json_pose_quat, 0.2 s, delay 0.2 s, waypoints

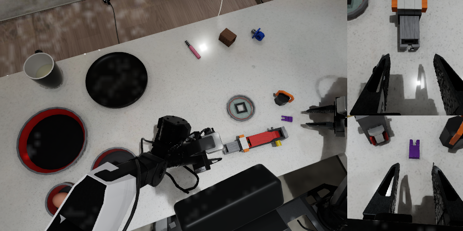R 221 -414 42, 47 67 -57, 81 -58 -1, 36. L 250 -106 53, -14 -80 -58, -99 16 1, 48. Camera 186 51 718, 29 -13 -95, -41 -91 0
{"right": {"position": [0.221, -0.414, 0.042], "rotation": [0.215, -0.791, -0.403, -0.408], "gripper": 0.036}, "left": {"position": [0.250, -0.106, 0.053], "rotation": [0.353, 0.579, -0.674, 0.293], "gripper": 0.048}}

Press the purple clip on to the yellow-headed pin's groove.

{"right": {"position": [0.227, -0.404, 0.035], "rotation": [0.213, -0.789, -0.404, -0.411], "gripper": 0.035}, "left": {"position": [0.250, -0.106, 0.052], "rotation": [0.354, 0.577, -0.675, 0.293]}}
